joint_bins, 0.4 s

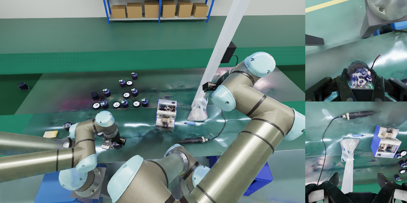R joints 44 -127 111 -96 -70 -41, 378 -366 424, 49 1 -87, -1 100 1, 87. L joints 23 -126 151 -116 -90 -56, 203 166 89, 0 0 -100, 18 98 0, 56. Camera -120 -63 926, 63 2 -77, 4 -100 1

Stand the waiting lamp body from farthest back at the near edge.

128 128 128 128 128 128 254 128 140 138 106 128 128 118
